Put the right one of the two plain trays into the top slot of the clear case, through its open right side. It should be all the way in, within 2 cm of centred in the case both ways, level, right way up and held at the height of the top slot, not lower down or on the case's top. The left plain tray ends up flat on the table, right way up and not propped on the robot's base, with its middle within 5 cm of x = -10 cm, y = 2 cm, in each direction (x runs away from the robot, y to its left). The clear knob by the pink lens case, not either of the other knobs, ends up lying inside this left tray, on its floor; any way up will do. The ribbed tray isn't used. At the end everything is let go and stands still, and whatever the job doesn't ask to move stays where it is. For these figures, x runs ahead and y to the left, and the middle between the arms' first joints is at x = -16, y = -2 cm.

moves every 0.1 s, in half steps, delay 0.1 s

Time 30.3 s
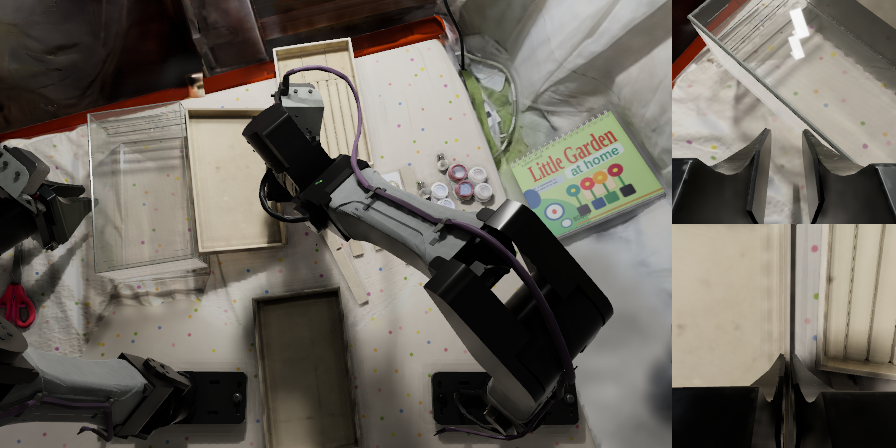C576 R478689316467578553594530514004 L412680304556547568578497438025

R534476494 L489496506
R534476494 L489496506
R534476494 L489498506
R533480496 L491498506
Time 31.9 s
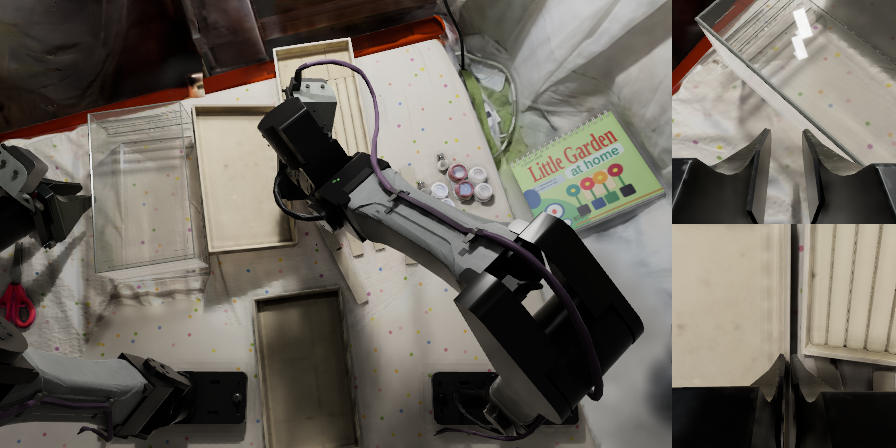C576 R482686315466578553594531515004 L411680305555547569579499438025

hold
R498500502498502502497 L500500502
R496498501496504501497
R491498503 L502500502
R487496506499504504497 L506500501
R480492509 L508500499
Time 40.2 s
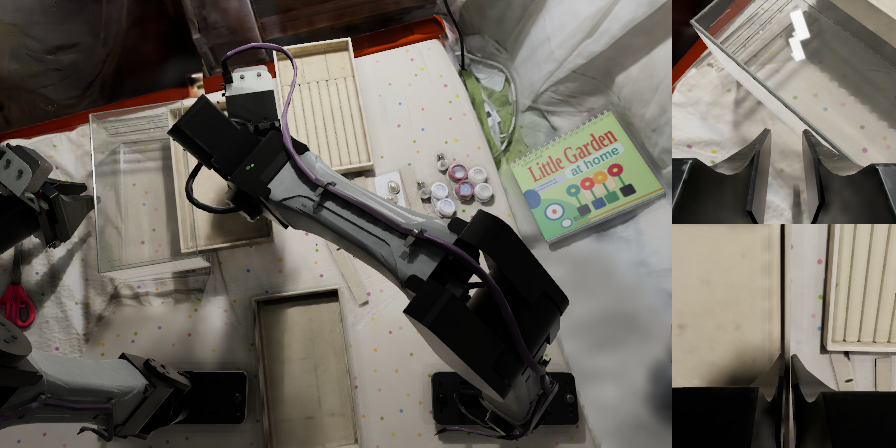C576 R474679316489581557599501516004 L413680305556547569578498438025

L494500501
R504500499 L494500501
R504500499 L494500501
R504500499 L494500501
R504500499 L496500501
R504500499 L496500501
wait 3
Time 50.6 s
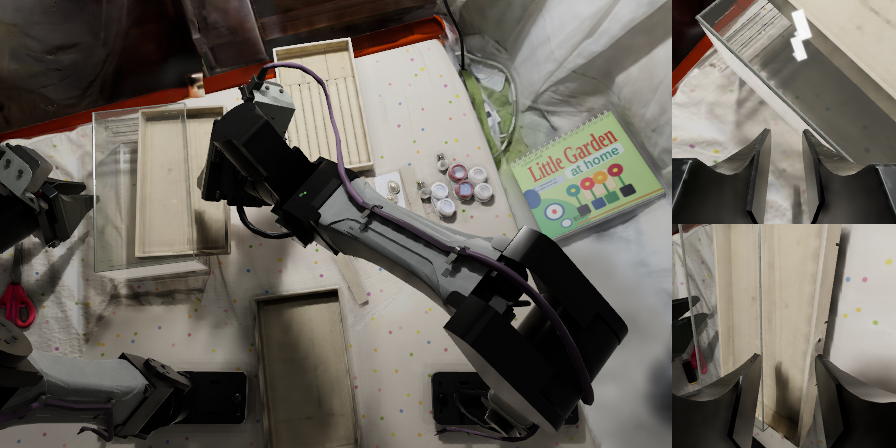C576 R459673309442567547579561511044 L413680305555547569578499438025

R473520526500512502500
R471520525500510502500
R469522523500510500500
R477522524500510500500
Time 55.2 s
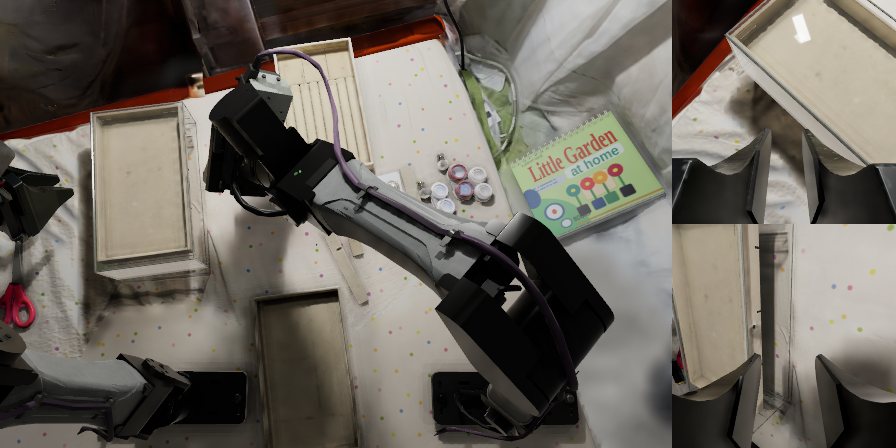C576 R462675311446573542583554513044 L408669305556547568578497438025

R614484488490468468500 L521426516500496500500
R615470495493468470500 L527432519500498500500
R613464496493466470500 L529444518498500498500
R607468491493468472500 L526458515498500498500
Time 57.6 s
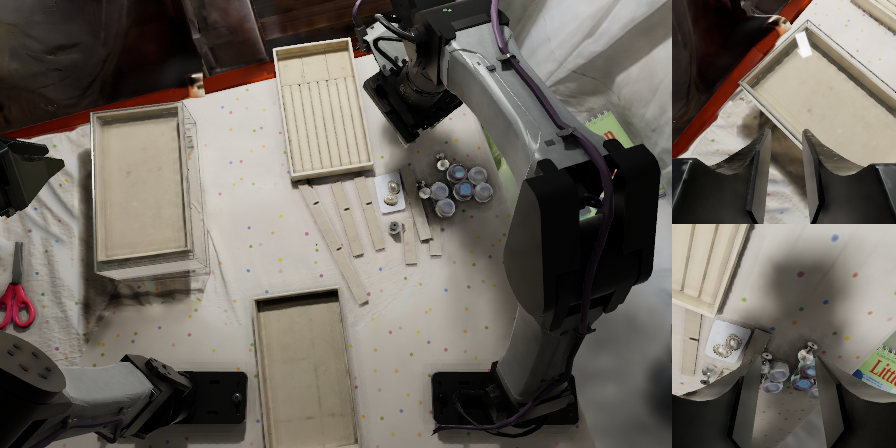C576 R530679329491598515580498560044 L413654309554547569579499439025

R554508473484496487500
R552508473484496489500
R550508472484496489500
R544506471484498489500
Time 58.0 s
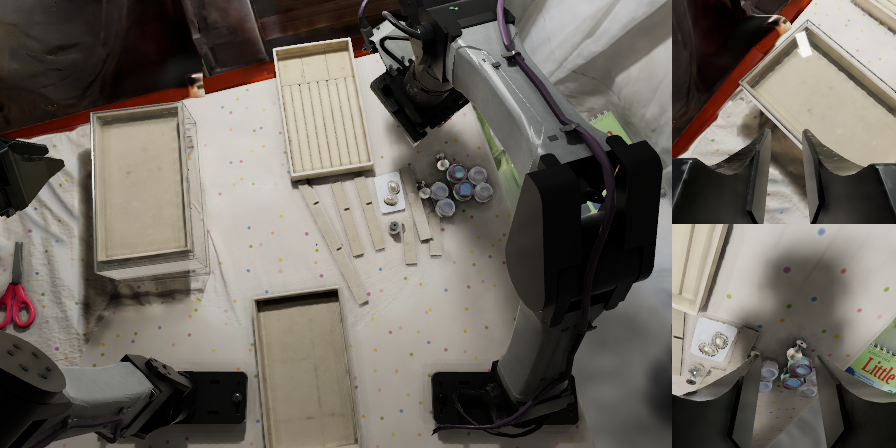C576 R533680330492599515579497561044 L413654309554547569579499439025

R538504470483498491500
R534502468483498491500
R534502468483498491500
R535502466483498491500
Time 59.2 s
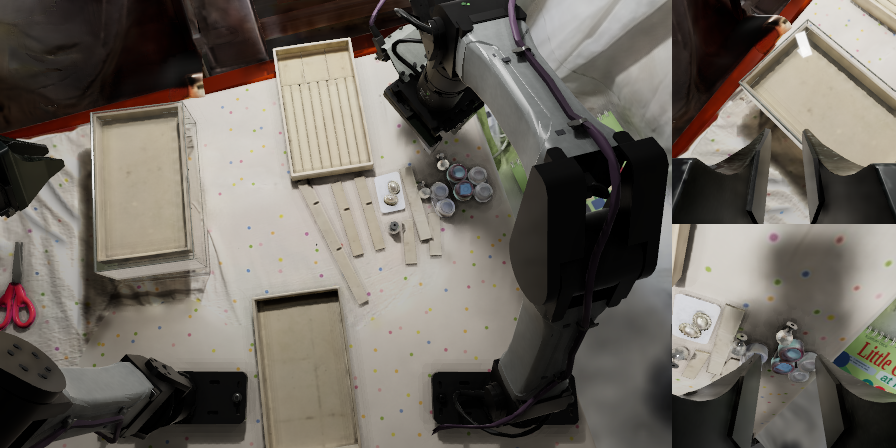C576 R538680327497600508578497562044 L413654309554547569579499439025

R499502496
R499502496
hold
hold
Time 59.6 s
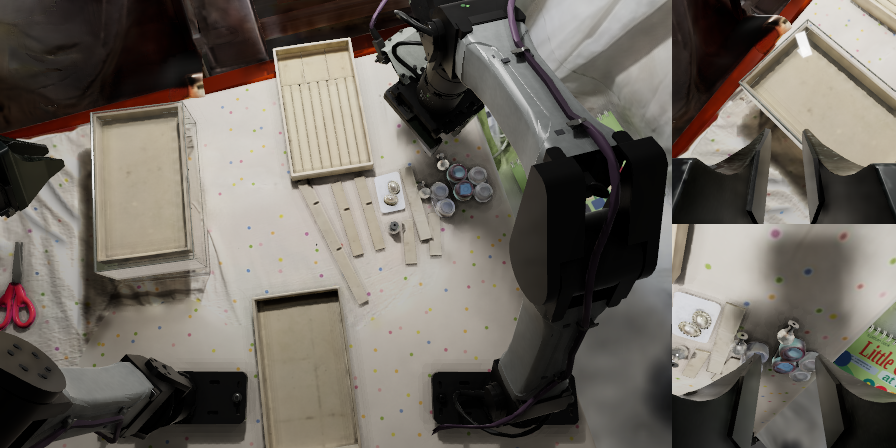C576 R538681326497600507578498562044 L413654309554547569579499439025

R500496502
R499496504
R499496504
R496514511506502501488
R494534519510502502488
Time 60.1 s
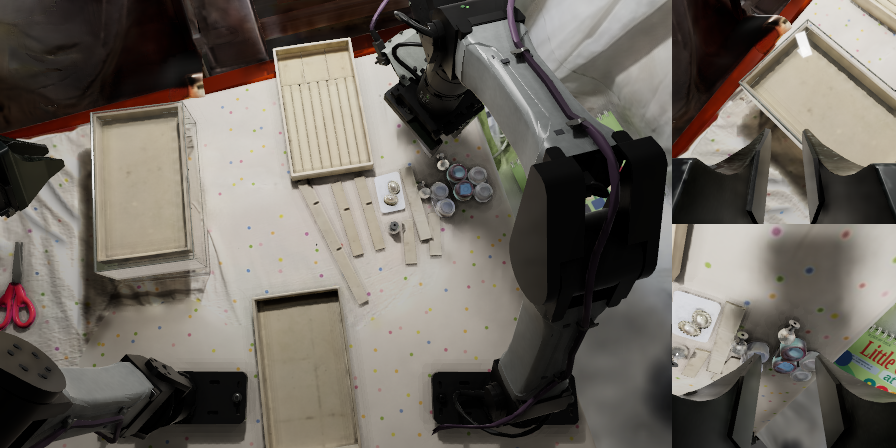C576 R539682326497600507578498563040 L413654309554547569579499439025

R497548518510502502492
R497552518508502501500
R496540522508502503500
R496538520508502503500
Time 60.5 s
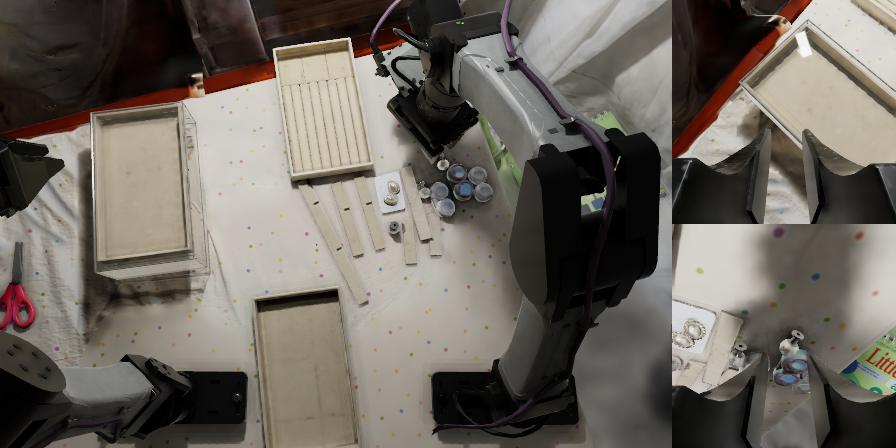C576 R539687325497600507578498562032 L413654309554547569579499439025

R497540516504500501500
R496540511
R499532506
R502528502500500500500
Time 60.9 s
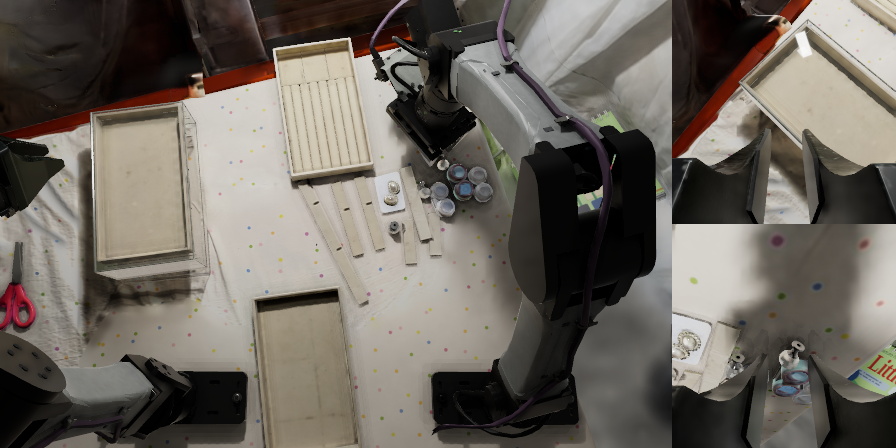C576 R539690325497600508578497562032 L413654309554547569579499439025

R504524501
R504516501
R506514499502500500500
R508508499
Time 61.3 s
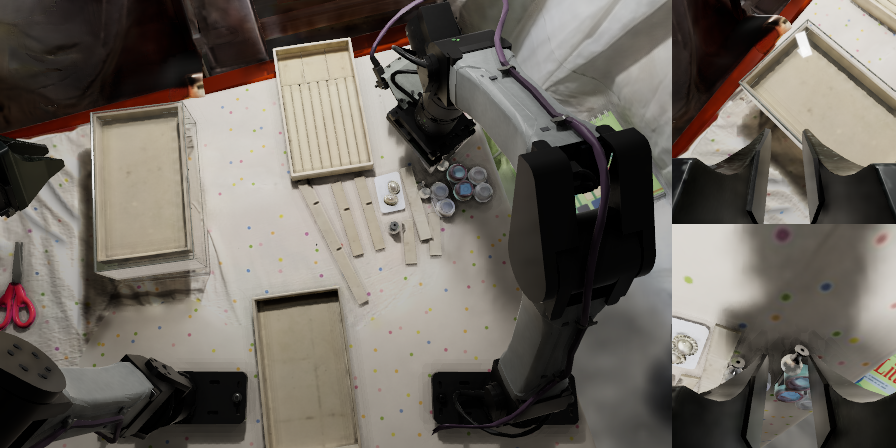C576 R540693323498600505578498563032 L413654309554547569579499439025

R506502509
R503498515506502503500
R501494518508502503500
R501494518508500503500
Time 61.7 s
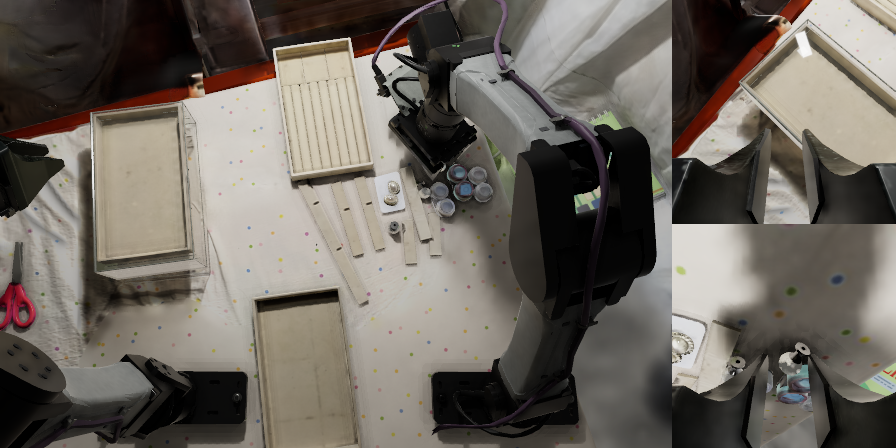C576 R540694321498600503578499563032 L413654309554547569579499439025

R499494518508500503500
R499494518508500503500
R499494518508500503500
R497494516506500503500
R496494511
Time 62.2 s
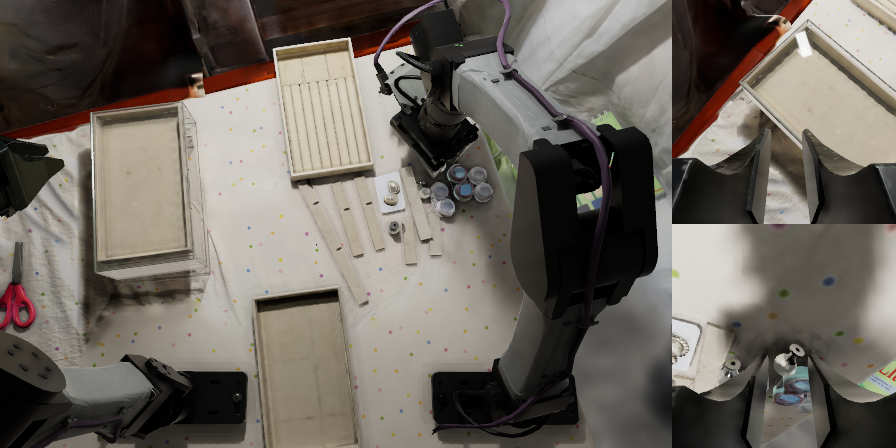C576 R541694322498600505578499562032 L413654309554547569579499439025

R497494508
R497494508
R497494508
R497494506
R497494506
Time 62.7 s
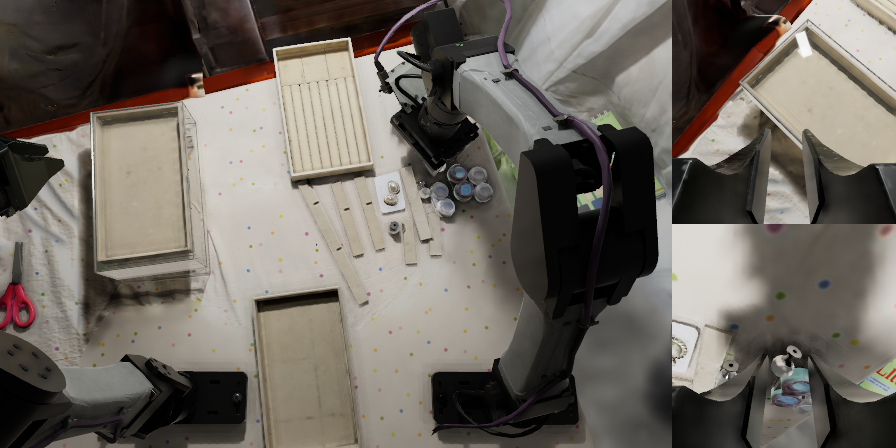C576 R541694323498600506578498562032 L413654309554547569579499439025

R497496504
R498496502
hold
hold
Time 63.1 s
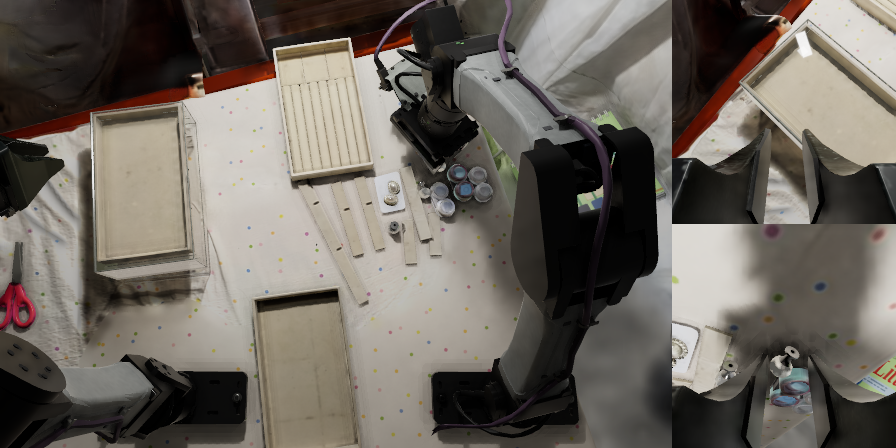C576 R541694323498600507578498562032 L413654309554547569579499439025

hold
R496498497500500500478
R495498495500502500478
R495498495500502500487
R495500495500502500492
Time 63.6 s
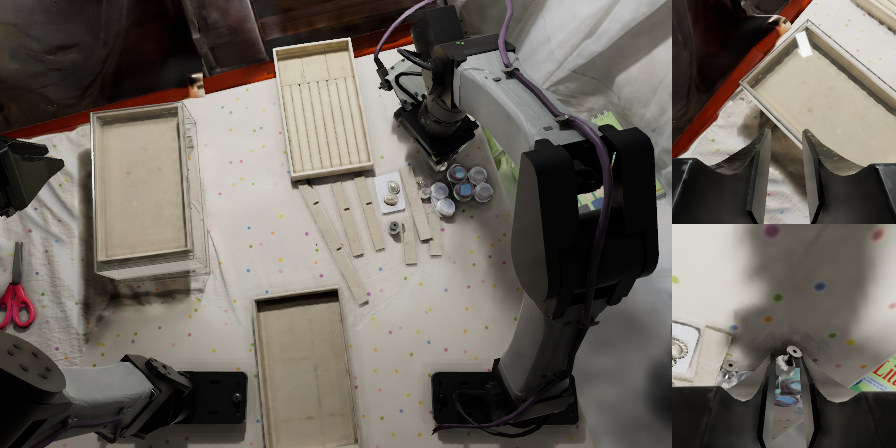C576 R541693323497600507578498562019 L413654309554547569579499439025

R498502487496502499492
R502502480492502497492
R498478477491502496490
R496454477487504496490
R491422472491506496490
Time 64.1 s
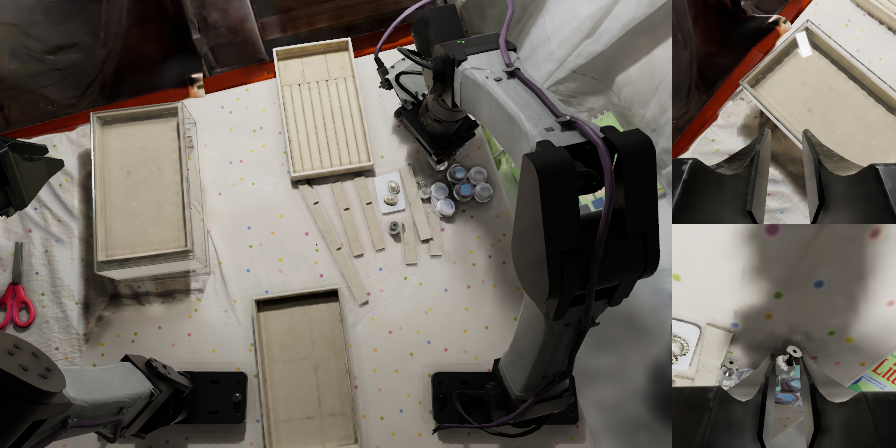C576 R541692324498600507578498562019 L413654309554547569579499439025

R488402463496508497490
R467428435496506499490
R450462420496502499490
R439498412494500499490
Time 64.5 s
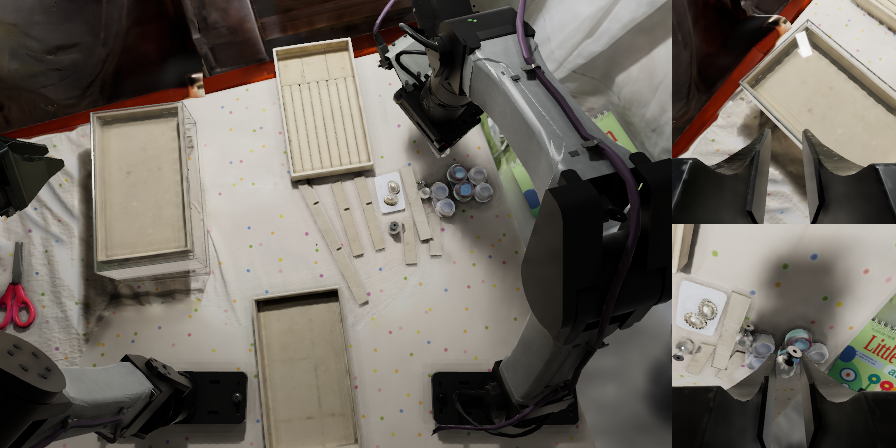C576 R536676322495599514578495562019 L413654309554547569579499439025

R443522400487502496490
R448526405489504496490
R449522411492506497490
R462518430494506497490
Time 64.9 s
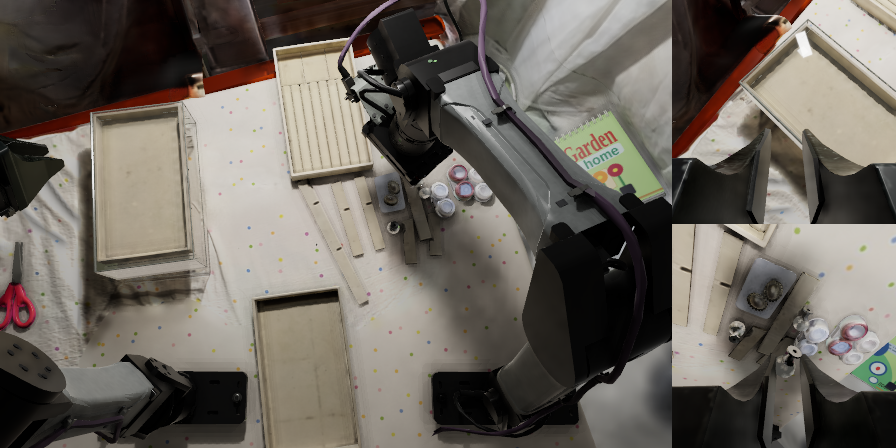C576 R527677309495599509576498565019 L413654309554547569579499439025

R461516434496506497490
R460518432495506495490
R456520419495504495490
R466518433495504495490
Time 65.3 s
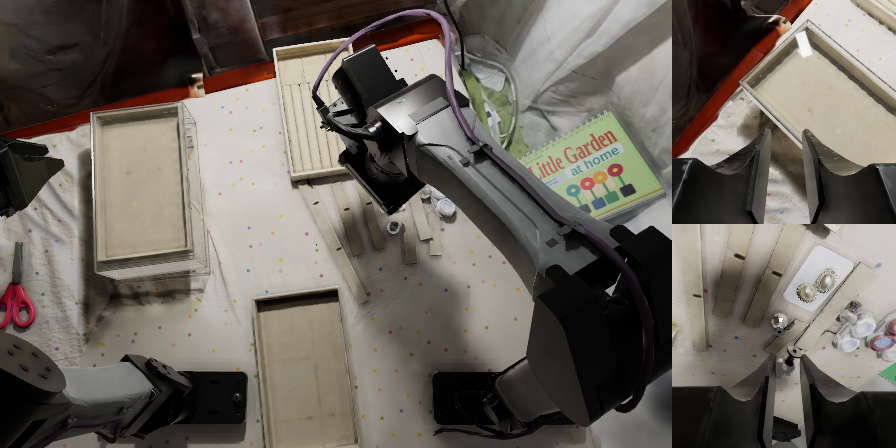C576 R519676300494599509575499566019 L413654309554547569579499439025

R469518433495506493490
R468518431495506493490
R460522418495504493490
R470520431497504493490
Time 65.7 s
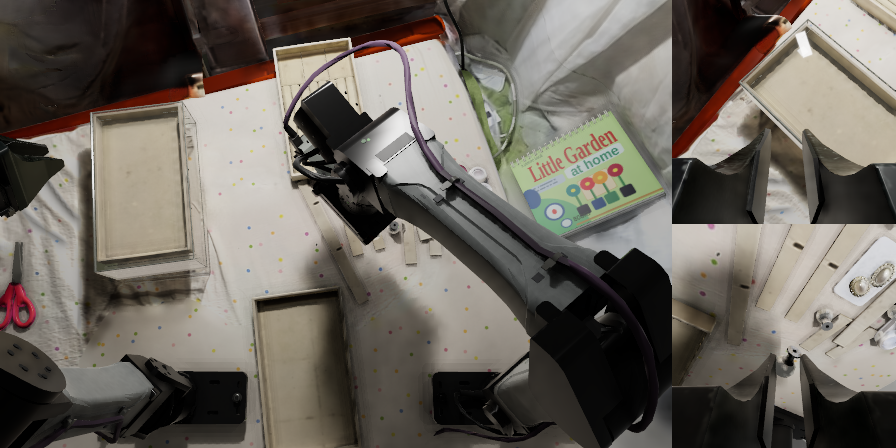C576 R511676290494600507573500568019 L413654309554547569579499439025

R471518434497506493490
R469518433497506491490
R463520422497504491490
R475520435497504491490
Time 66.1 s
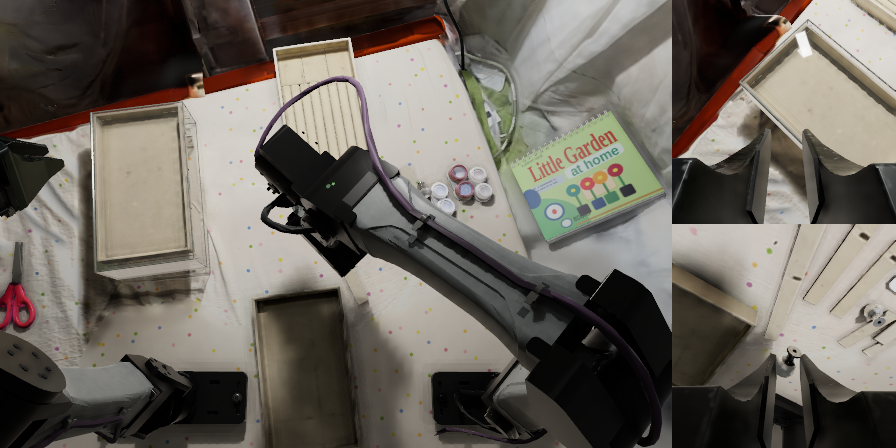C576 R502676278493600506570500571019 L413654309554547569579499439025

R475522438499504494490
R470520440501504494490
R458522431501502494490
R466520443
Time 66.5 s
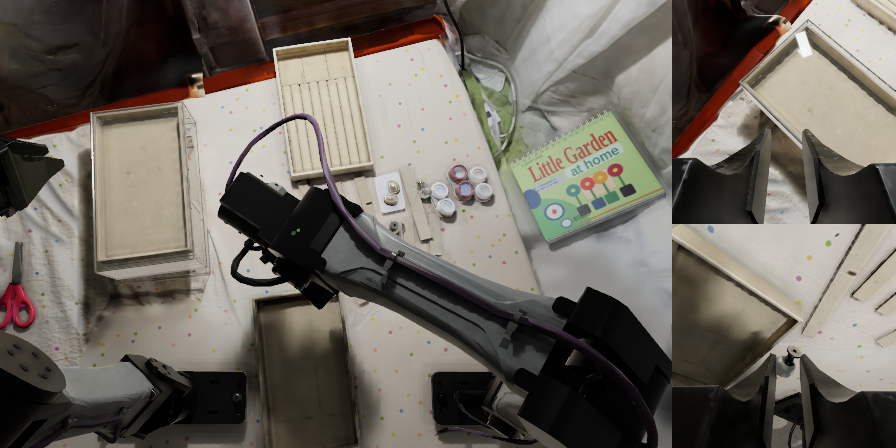C576 R497676270493600506568501573019 L413654309554547569579499439025

R464534451501502496490
R459544458502502498490
R453552457502500498490
R467552468
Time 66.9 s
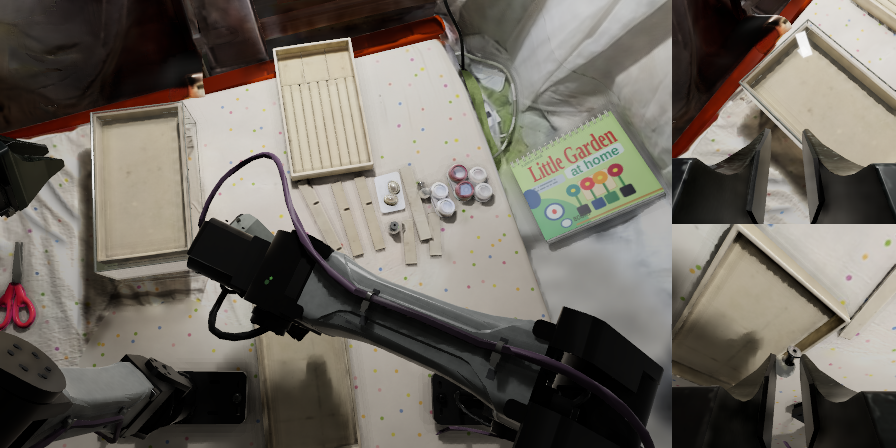C576 R490677261490599506566502575019 L413654309554547569579499439025

R486560479501504492490
R498562487502504490490
R506568487500502488490
R515572484499500484490
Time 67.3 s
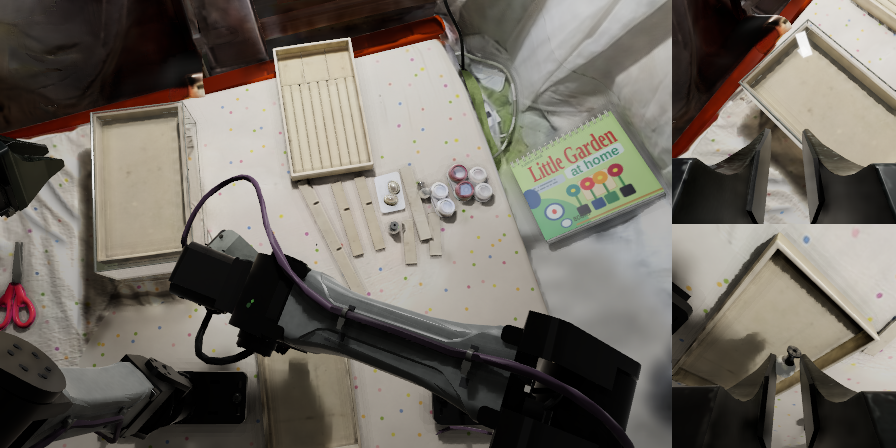C576 R485681258488599506565503576019 L413654309554547569579499439025

R517568485499500484490
R519562485499502484490
R523558488499502484490
R525558488499502484490
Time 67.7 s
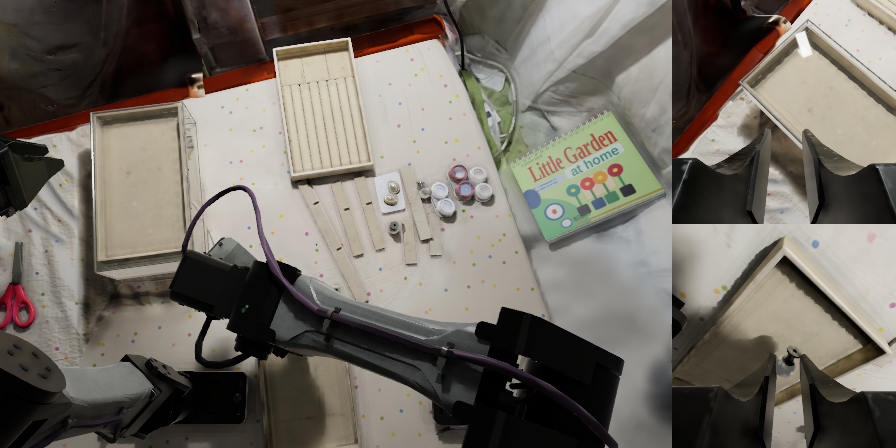C576 R485685257489599506564503577019 L413654309554547569579499439025

R528558489499502484490
R528554489499502484490
R526548489499502484490
R522544490501502486490
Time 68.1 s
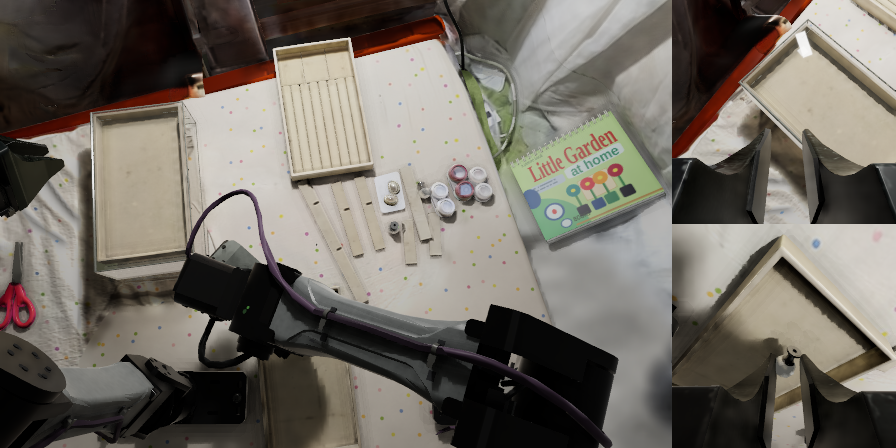C576 R485687257490599505564502577019 L413654309554547569579499439025

R522542490501502486490
R524542490501502486490
R524542490499502484490
R522534492499502486490
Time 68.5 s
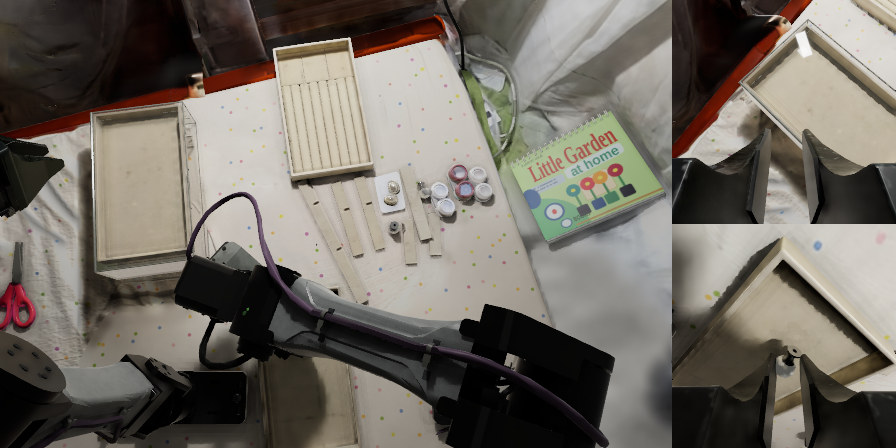C576 R487690256493600505563500577019 L413654309554547569579499439025

R513520496499502492490
R506506499
hold
hold
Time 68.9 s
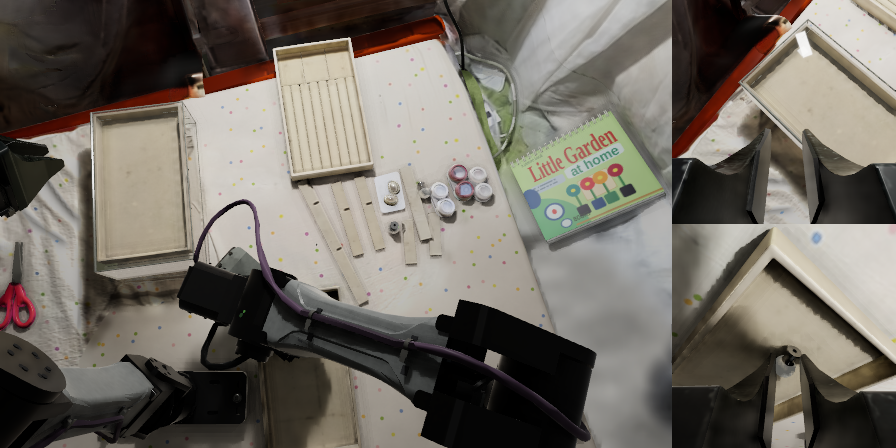C576 R488693256496600505564499577019 L413654309554547569579499439025

hold
R504500499
R504500499
R504500499
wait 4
R502500500500500498518
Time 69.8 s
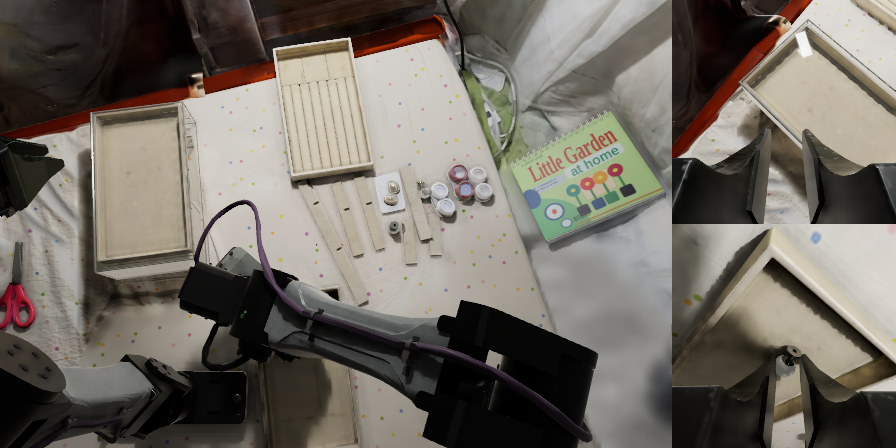C576 R488693256496600505564499577019 L413654309554547569579499439025

R502500500500500498518
R500500500500500500515
R494496501
R494496501
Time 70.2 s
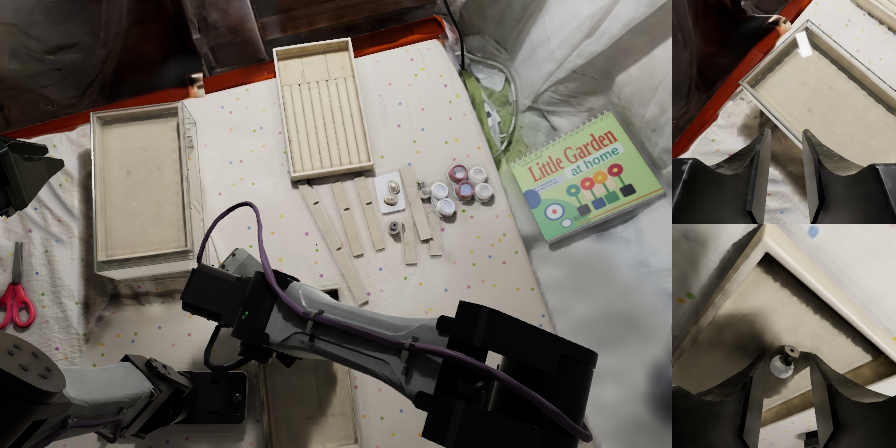C576 R489693255497600505564498577036 L413654309554547569579499439025

R494496501
R502496498498500498500
R511494496497500495500
R518466493497498491500
R526438491496498489500
R533406500497500491500
R530380512500502498500
R552380526507514507500
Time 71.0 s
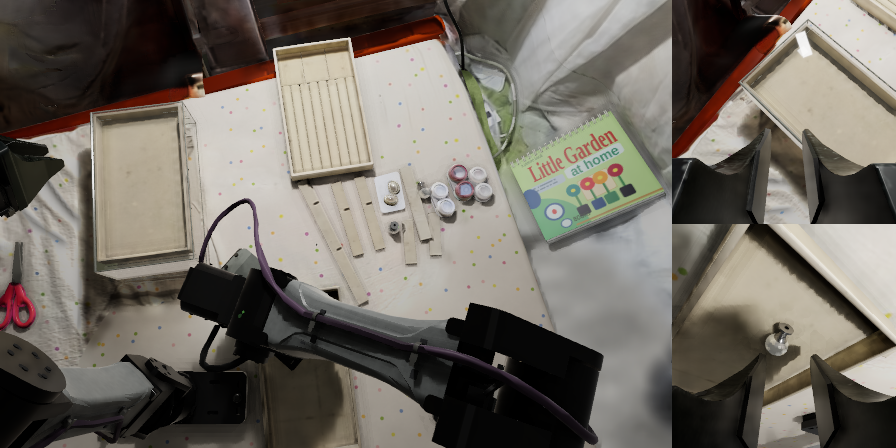C576 R491686255501600504564496577036 L413654309554547569579499439025

R579392537512528510500
R599418536511530506500
R608440530506526499500
R604456521503520494500
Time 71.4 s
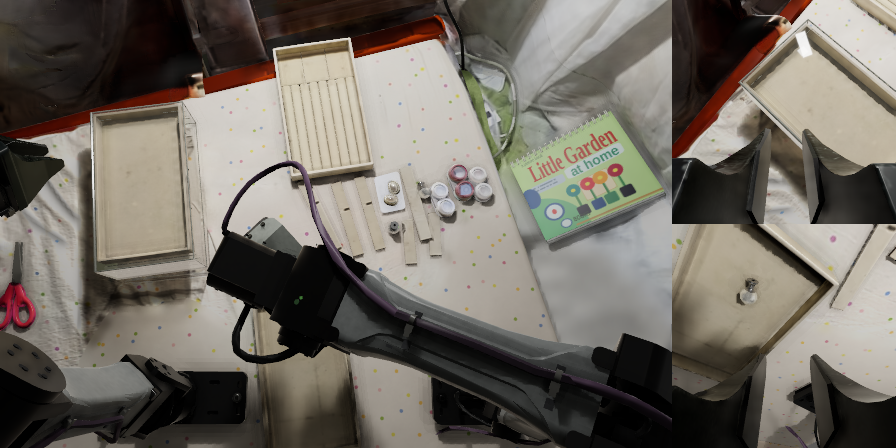C576 R501670261492599511574498568036 L413654309554547569579499439025

R577472512501512494500
R569472511502512498500
R563472513502512500500
R566470518502514502500
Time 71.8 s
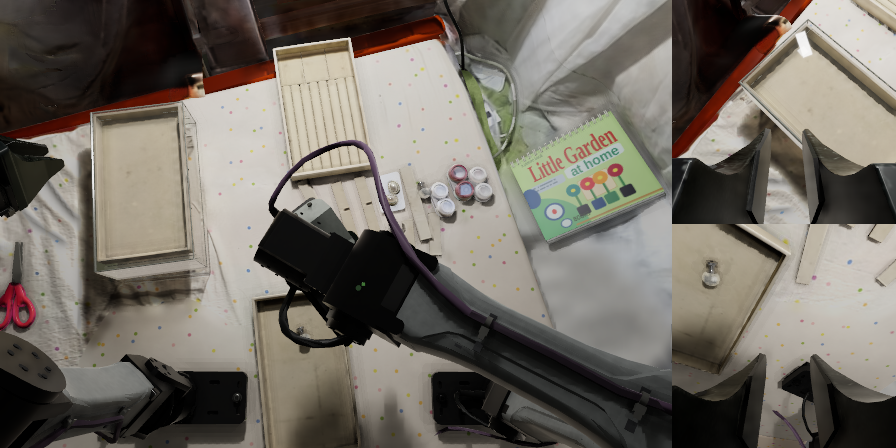C576 R509667263493599513579497561036 L413654309554547569579499439025

R558470515504510503500
R550478507502506500500
R542482504500504500500
R536486503500504498500
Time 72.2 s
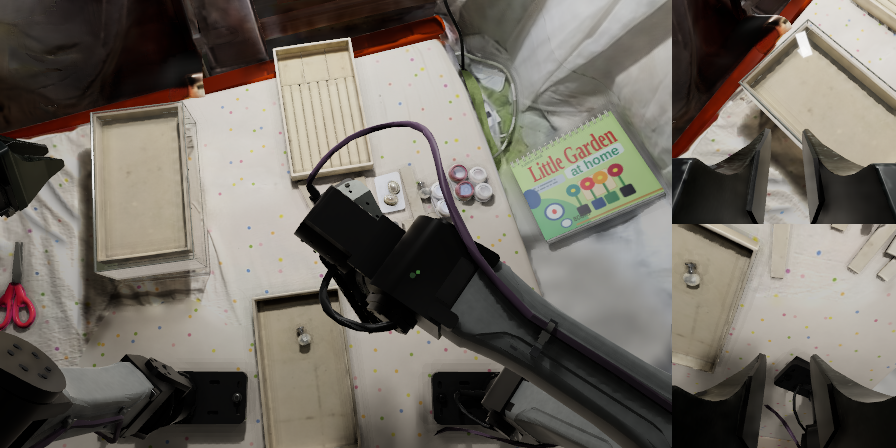C576 R516663267491598517584498554036 L413654309554547569579499439025

R534486502500504500500
R530486501
R532486504502504500500
R530486503
